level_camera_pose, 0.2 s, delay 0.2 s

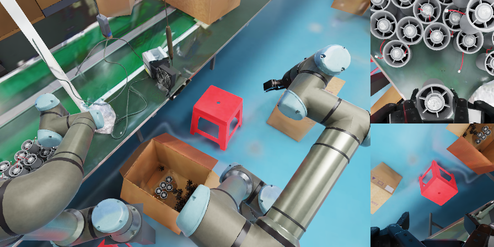R 356 629 559, -1 88 48, -100 3 -7, 88. L -522 931 488, 0 100 -1, -29 1 96, 52. Camera 1779, -1 84 54, 100 1 0
R589657390499588548400503493088 L370733372500600499471501596052

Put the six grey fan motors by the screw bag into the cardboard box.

L403733365500600499471501596035
